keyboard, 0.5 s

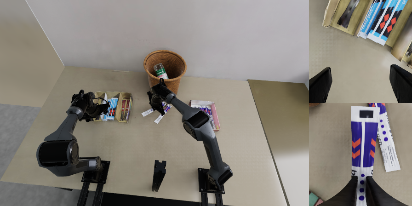R 22 835 521, -9 99 12, 54 15 -83, 8. L -287 780 434, 0 97 22, 87 -11 47, 69. Camera 926, 2 83 56, 100 -3 0

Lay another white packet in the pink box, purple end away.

R> d14 s1 q3 l1 x8
